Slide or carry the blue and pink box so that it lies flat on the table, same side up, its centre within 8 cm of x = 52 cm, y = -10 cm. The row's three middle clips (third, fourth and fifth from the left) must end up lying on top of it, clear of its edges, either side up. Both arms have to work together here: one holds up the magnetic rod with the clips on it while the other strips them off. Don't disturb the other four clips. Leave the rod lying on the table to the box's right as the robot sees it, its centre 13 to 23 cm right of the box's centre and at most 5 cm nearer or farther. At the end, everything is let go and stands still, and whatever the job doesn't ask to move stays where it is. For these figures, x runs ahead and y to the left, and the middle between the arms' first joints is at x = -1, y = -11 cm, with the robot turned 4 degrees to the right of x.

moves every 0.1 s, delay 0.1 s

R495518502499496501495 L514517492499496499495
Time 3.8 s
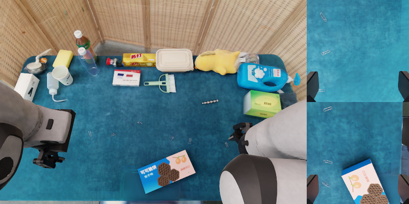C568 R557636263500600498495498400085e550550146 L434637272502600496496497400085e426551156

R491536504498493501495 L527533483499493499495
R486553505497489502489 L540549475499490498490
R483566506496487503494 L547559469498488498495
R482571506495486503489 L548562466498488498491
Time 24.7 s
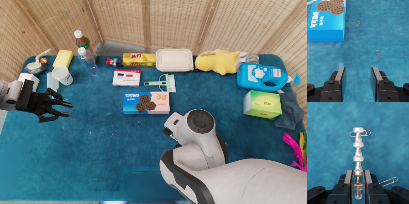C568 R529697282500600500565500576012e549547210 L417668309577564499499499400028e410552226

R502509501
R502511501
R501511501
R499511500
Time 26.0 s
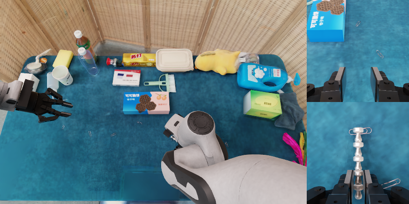C568 R530701282500600500564501576012e549549214 L417668309577564499499499400028e410552226

R500496503
R500500501
R500503499
R501506498
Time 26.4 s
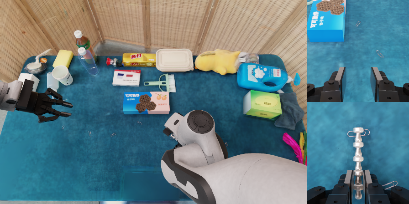C568 R530700283500600500565500576012e549549214 L417668309577564499499499400028e410552226

R501508498
R500507499
R500506499
R499504500
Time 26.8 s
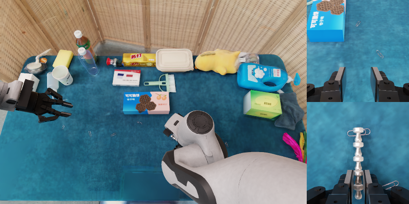C568 R530701283500600500565500576012e549549215 L417668309577564499499499400028e410552226

R499503500
R499502500
hold
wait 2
R496489501
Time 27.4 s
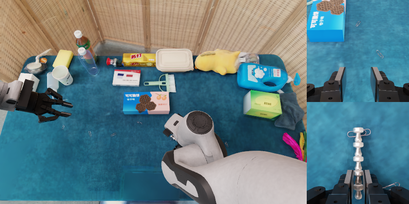C568 R530702283500600500565500576012e549550216 L417668309577564499499499400028e410552226

R492477503500501500490
R471476506500513500490
R451477506499524500490
R430482507499535500490
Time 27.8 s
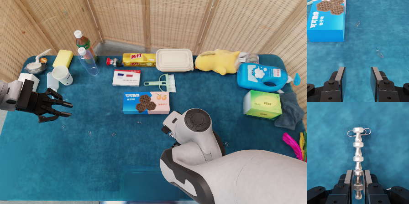C568 R526700285500600501569499572012e548550216 L417668309577564499499499400028e410552226

R417488508498540500490
R416494511498541500490
R419500515498541500490
R433504517497536500490
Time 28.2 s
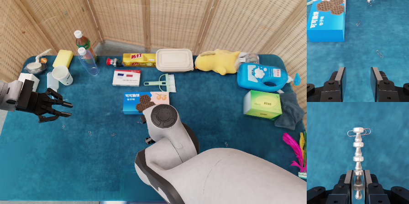C568 R502696288499600502592500539012e541551216 L417668309577564499499499400028e410552226

R445506518497531500490
R465505516497522499490
R478503514498515499490
R491500509498509499490
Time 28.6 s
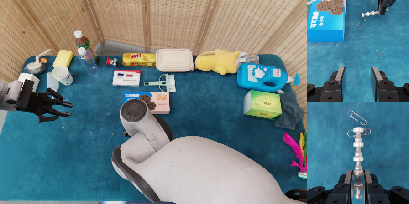C568 R484698292499600501600501509012e535555222 L417668309577564499499499400028e410552226

R498497504498504498490
R501495501
R502494499
R501493499
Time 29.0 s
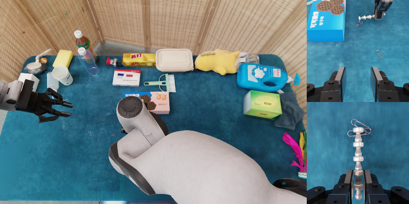C568 R483699294499600501600501504012e533557225 L417668309577564499499499400028e410552226

R501494498
R501494499
R501495499
R501495498
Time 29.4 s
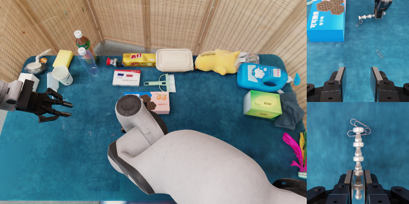C568 R483698294500600500600500504012e533557225 L417668309577564499499499400028e410552226

R501496498
R501496498
R501497498
R501497498
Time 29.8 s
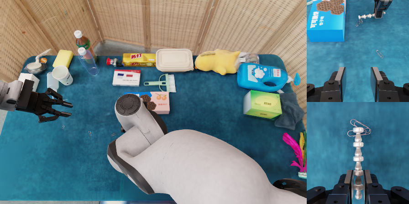C568 R483698294500600499600500504012e533557224 L417668309577564499499499400028e410552226

R501498498
R501499497
R501500497
R501501497
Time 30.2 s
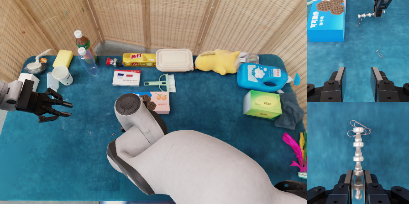C568 R483697294501600500600499504012e533557224 L417668309577564499499499400028e410552226

R501501497
R500501498
hold
hold
hold
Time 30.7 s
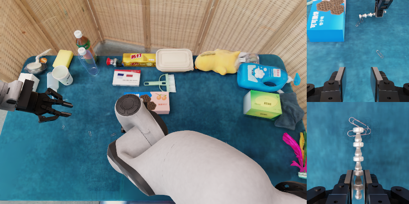C568 R483697293501600499600499504012e533557224 L417668309577564499499499400028e410552226

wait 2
R500503503
R500505505
R500508508
R500511510
R500511510
R500511510
R500511510
R500510510
R500510509
R499507508
R498504506
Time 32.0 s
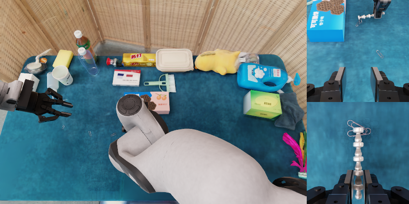C568 R484699295500600500600500503012e533558225 L417668309577564499499499400028e410552226

R498500504
R498498501
R499497499
R500497498
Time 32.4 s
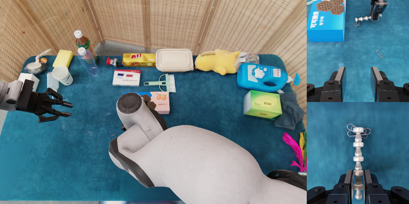C568 R483700296500600500600500503012e533559227 L417668309577564499499499400028e410552226

R501498497
R501500497
R501502497
R501504497
R501506497
R501506497
R500506497
R500505498
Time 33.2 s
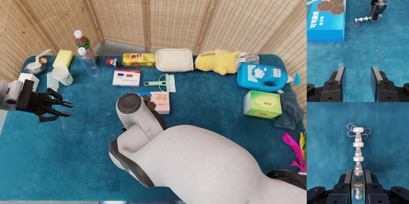C568 R483701296500600500600500504012e533559227 L417668309577564499499499400028e410552226

R500504498
R500503499
R500503499
R500503499
R500503499
R500502499
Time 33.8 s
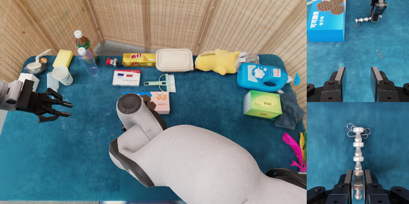C568 R483701296500600500600500504012e532559228 L417668309577564499499499400028e410552226

R500502499
R501501499
hold
hold
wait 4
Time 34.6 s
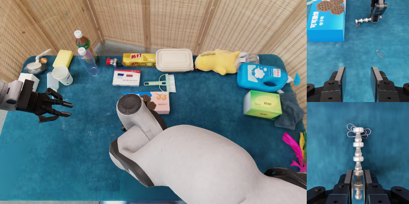C568 R483702296500600500600500504012e532560228 L417668309577564499499499400028e410552226

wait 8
R496488496
R491476494500501500490
R471476483500503500490
R451477473500506500490
R435481465500507500490
R427485462500507500490
